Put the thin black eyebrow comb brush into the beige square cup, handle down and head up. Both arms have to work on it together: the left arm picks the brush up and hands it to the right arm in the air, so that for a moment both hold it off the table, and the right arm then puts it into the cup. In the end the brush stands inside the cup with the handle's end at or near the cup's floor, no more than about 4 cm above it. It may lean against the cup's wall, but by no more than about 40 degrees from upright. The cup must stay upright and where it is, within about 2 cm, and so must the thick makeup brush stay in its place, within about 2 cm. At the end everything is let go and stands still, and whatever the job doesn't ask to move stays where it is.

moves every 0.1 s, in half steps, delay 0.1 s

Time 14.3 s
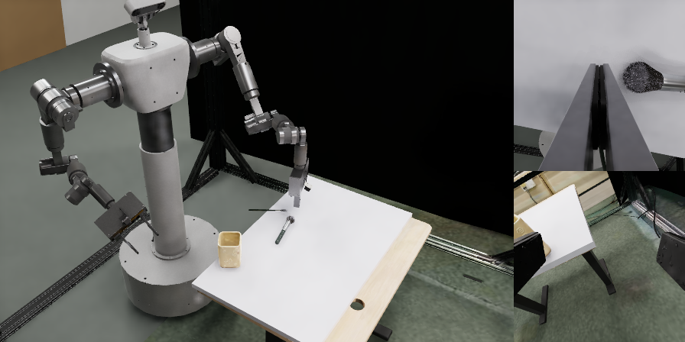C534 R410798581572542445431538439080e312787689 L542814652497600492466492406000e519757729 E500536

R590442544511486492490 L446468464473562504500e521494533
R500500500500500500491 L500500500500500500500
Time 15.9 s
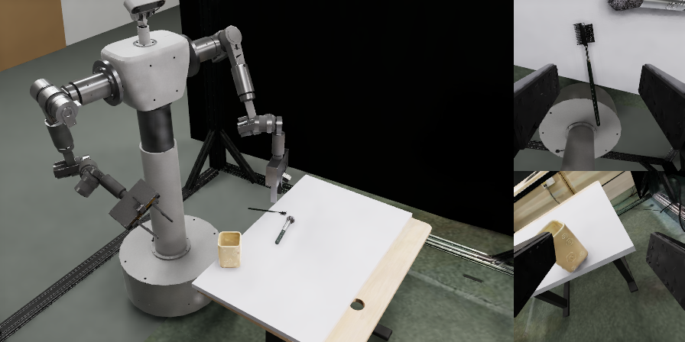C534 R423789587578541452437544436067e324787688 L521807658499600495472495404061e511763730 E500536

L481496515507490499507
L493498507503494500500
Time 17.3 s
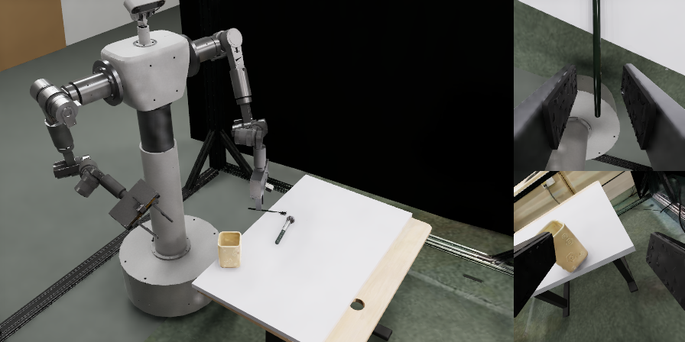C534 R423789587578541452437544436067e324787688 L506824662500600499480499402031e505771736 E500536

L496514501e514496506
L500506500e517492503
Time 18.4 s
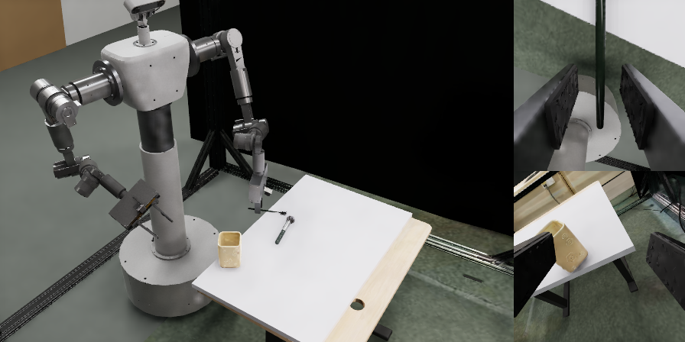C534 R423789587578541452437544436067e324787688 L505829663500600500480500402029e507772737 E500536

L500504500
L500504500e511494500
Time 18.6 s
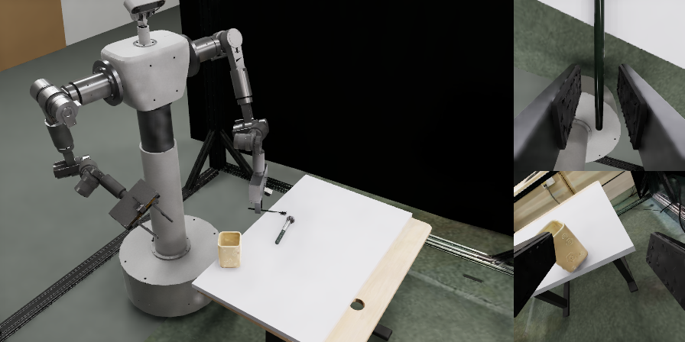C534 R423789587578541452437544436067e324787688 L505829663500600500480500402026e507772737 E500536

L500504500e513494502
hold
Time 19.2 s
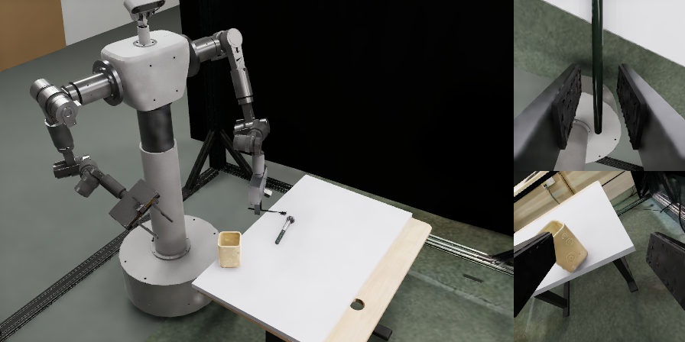C534 R423789587578541452437544436067e324787688 L505830663500600500480500402026e508771738 E500536

L500502500
L500502500
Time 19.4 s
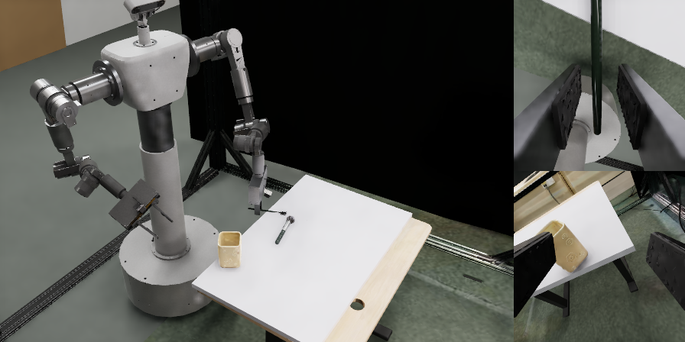C534 R423789587578541452437544436067e324787688 L505831663500600500480500402026e508771738 E500536

L500502500500500500475
L500500500500500500475
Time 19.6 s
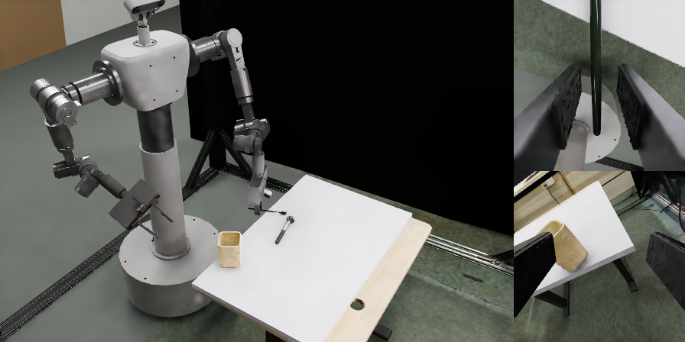C534 R423789587578541452437544436067e324787688 L505831663500600500480500402016e508771738 E500536

L500498500500500500495
hold
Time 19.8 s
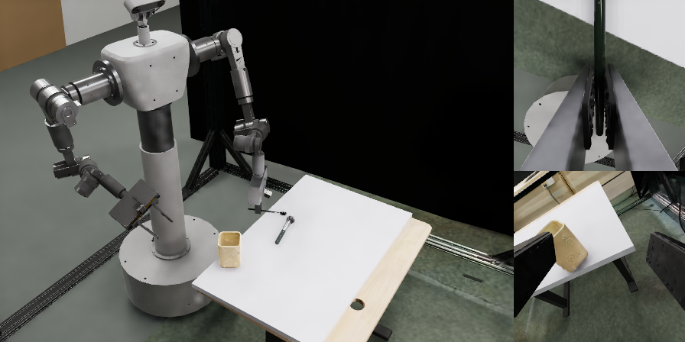C534 R423789587578541452437544436067e324787688 L505831662500600500480500402005e508771738 E500536

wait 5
R515492507501498499500 L500474494
R531488515504494499500 L499450487
R550480526507490496500e525512471 L499430467491524503496
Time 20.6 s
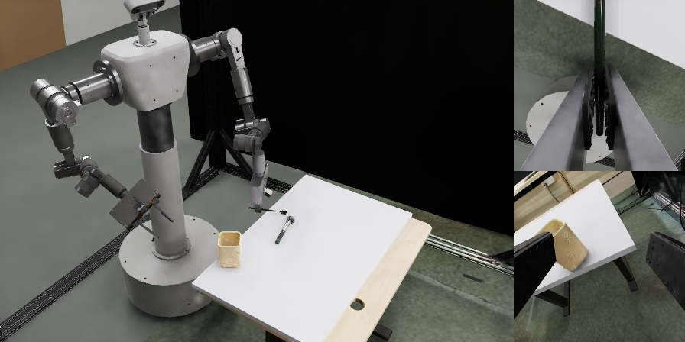C534 R424789588578542454438545436067e325788687 L505828662500600500480500402005e509770737 E500536

R566472534510490493500e529514464 L497420453481546507496
R573470535510488493494 L495436449473558507496
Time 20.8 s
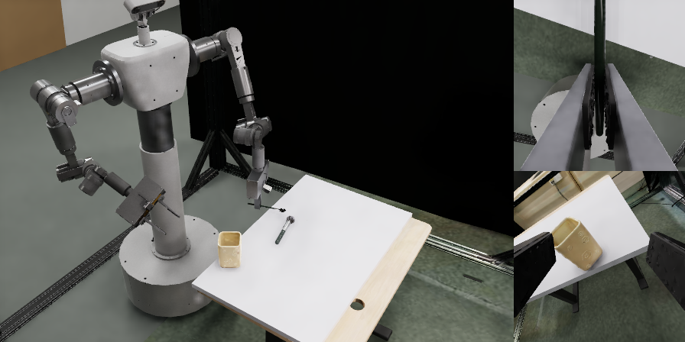C534 R431787592581541458441549436067e329789685 L504820658498600496467495406005e511767734 E500536

R573470535509488494494 L497458450472568505496
R576472535510490493495 L498466452469568502496
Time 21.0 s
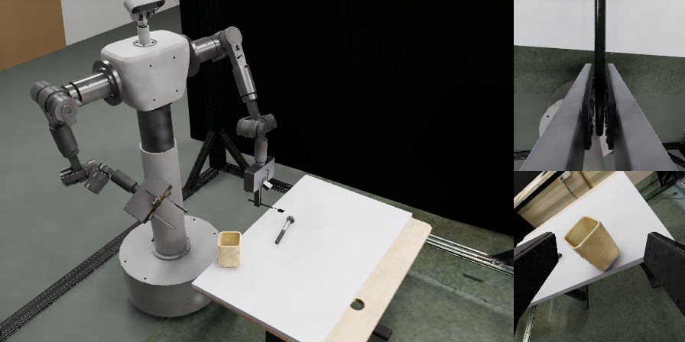C534 R438784595583541463445553435063e334790682 L504814652493599486445484418005e516764735 E500536

R577474534510490493500e538510455 L497464450466566499496
R577474531510488493494e529514444 L495464452465566495496
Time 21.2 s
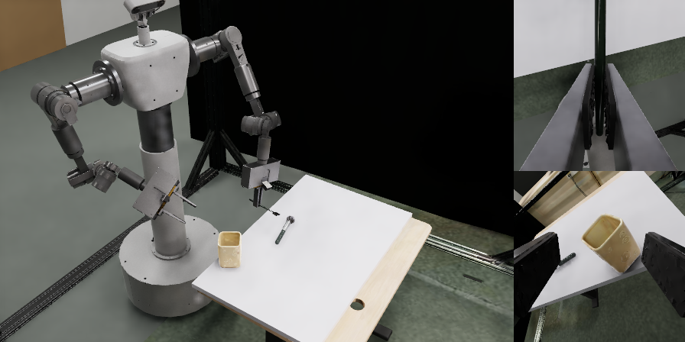C534 R447781600586540468449557435060e340790680 L503810647488596476426475438005e520763738 E500536

R574478528507488496495 L497464453462566492496e519498520
R577478528509490494493 L497464453461562488496e512504521
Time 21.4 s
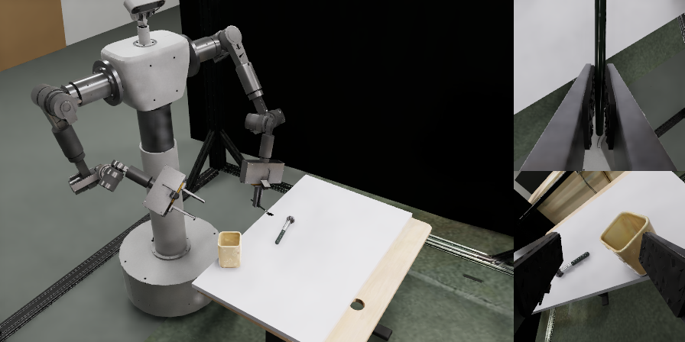C534 R455779603588540473453560435056e343791674 L502806641483593466411470464005e524761740 E500536

R580478528509490494494e540502455 L495464452459560487496
R580478528509490494493e533504445 L495466452458560482496
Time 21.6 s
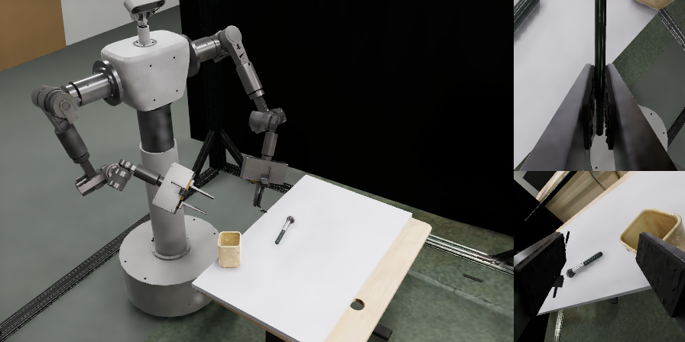C534 R464777606590539479457564436051e349791672 L502801635478587457404472492005e526761742 E500536

R577480525506490494494 L498464452456556481496
R569482522507492496494 L498468458459548481496
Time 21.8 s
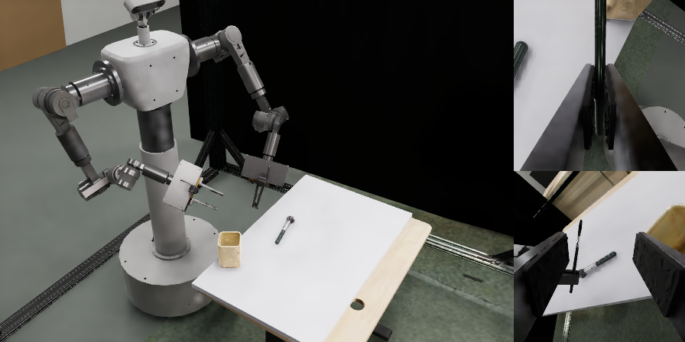C534 R472775609591538483461566436046e353791667 L501798630472581448404480519005e529761745 E500536

R562482521507492496495e529498458 L498472463464540482496e504502513
R542486515504494496500e508506451 L498482477478526488496e499504504
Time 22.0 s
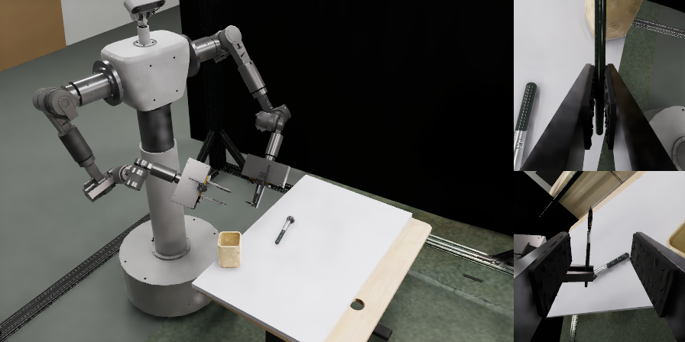C534 R480773612592537487464569438042e358790664 L501794626469575441408492539005e530760746 E500536

R523494506 L497490486487514496496
R508496503 L499494493494508497496
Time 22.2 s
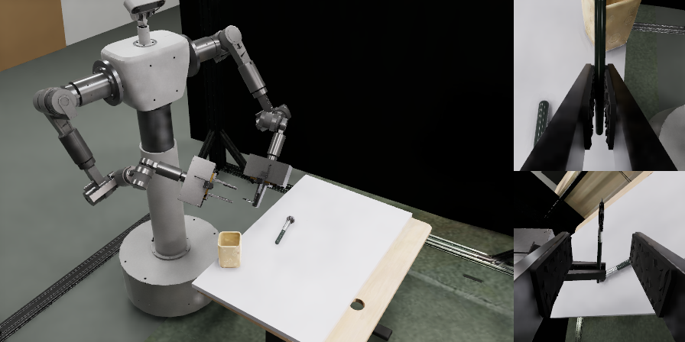C534 R483772613593535489466570437042e359791660 L501793624467572439412499547005e530760747 E500536

Re496502487
Re496502487
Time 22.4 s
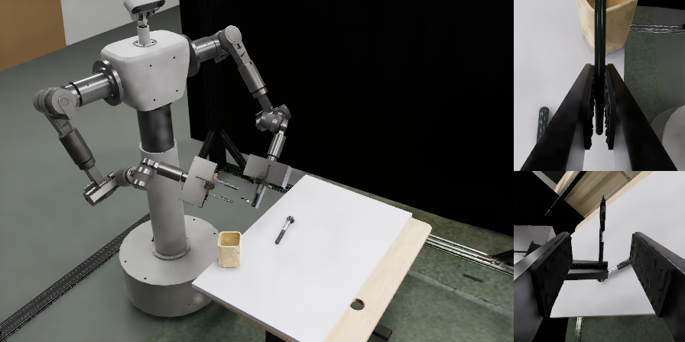C534 R484772614593536490466570438042e359791659 L501793623466571438413500549005e530760747 E500536

hold
hold
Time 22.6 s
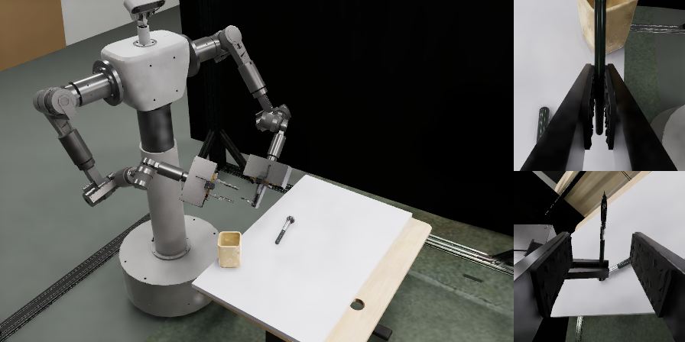C534 R484773614593536490466570438042e359791659 L501793623466571438413500549005e530760747 E500536

hold
R511504497
R521508496
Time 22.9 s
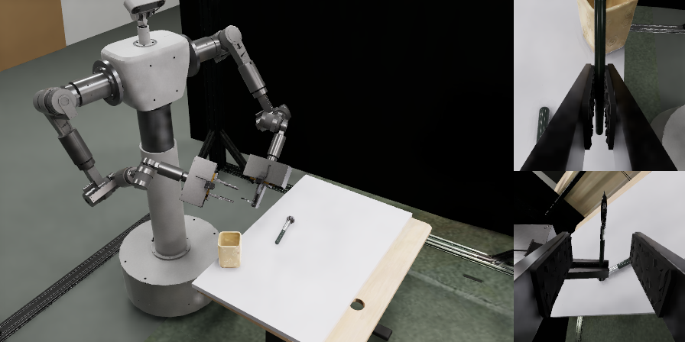C534 R485773614593536490466570438042e359791658 L501793623466571438413500548005e530760747 E500536

R534512495500500500488
R544516494501500499488e508500462
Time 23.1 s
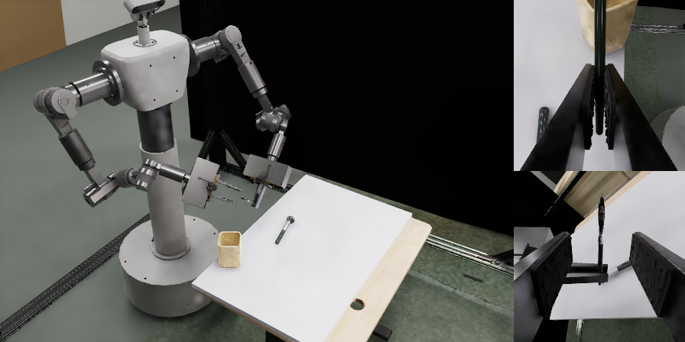C534 R487774613593536489466571438037e360791657 L501793623466571438413500548005e530760747 E500536

R541514494501500499490e506500455
R536512491499500501493
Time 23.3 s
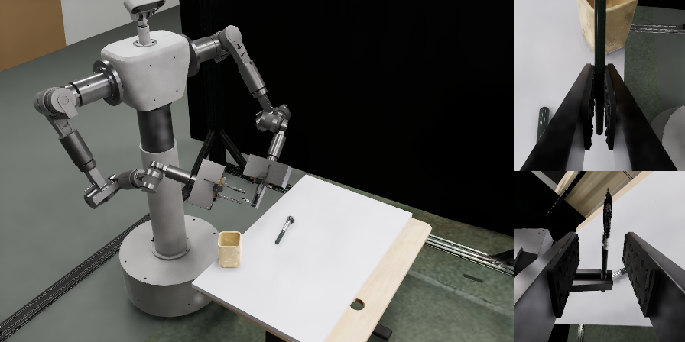C534 R492776613593535490466571438029e361791654 L501793623466571438413500548005e530760747 E500536

R526506498
R516502499
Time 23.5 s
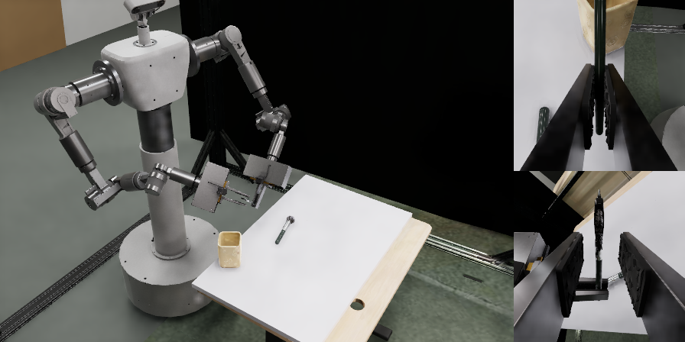C534 R495777611593536489466571438025e362790652 L501793623466571438413500548005e530760747 E500536

R507502499500500500475e493502479
R501498499500500500475e492504480
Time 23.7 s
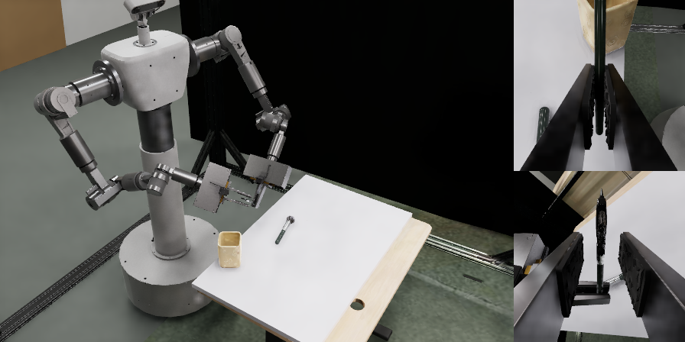C534 R497777612593536490466571438015e363790651 L501793623466571438413500548005e530760747 E500536

R499500496499500499495
hold
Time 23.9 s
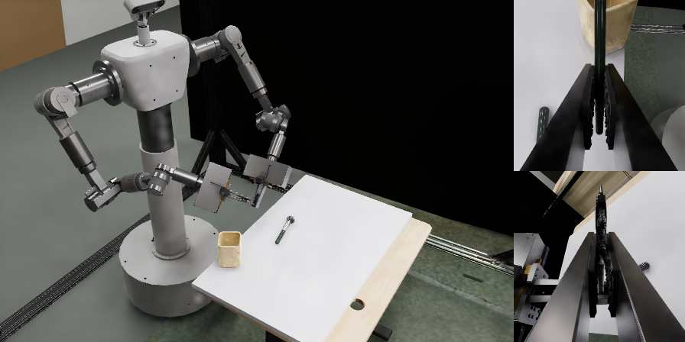C534 R497777612593536490466571438004e362790649 L501793623466571438412500548005e530760747 E500536

hold
hold
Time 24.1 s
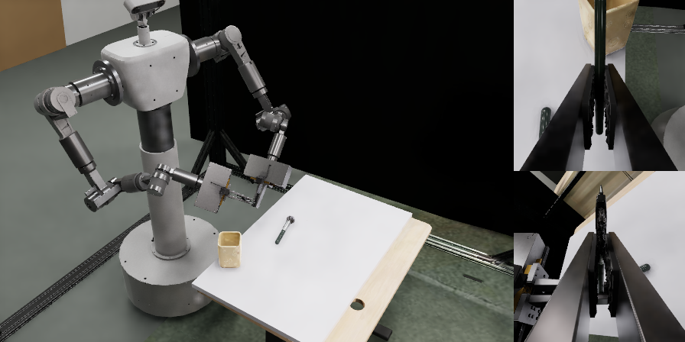C534 R497777612593535490466571438004e362790649 L501792623466571438413500548005e531760747 E500536

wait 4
L500500500500500500518
L500500500500500500518
